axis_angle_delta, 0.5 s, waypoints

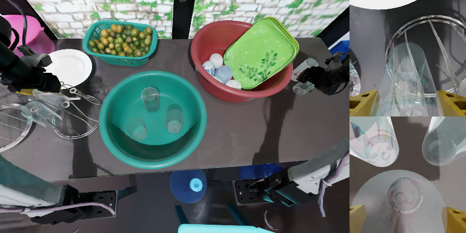R 406 -625 71, 40 -31 -86, -62 -78 0, 74. L 357 423 149, 0 5 -100, -1 -100 -5, 54. Camera 65 29 570, 39 -7 -92, -7 -100 4

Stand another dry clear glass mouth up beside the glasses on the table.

right position: 0.4 -0.4 4.6; rotation: 0.31 -0.70 0.64 0.2
left position: 0.1 -0.2 4.1; rotation: 0.37 -0.92 -0.11 2.0; gripper: 4.0
